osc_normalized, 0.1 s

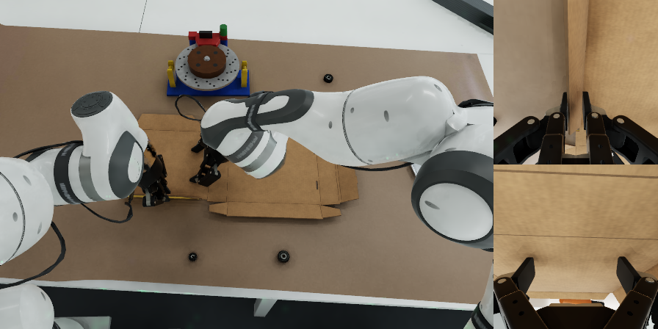R 440 138 8, -3 64 -77, -100 -6 -1, 87. L 340 192 36, -2 -19 -98, 100 4 -3, 18. Camera -9 7 837, 49 -1 -87, 4 -100 4

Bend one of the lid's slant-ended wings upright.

[0.000, 0.000, 0.000, 0.000, 0.000, 0.000, -0.99, 0.003, -0.001, 0.000, -0.003, -0.003, -0.001, 0.58]
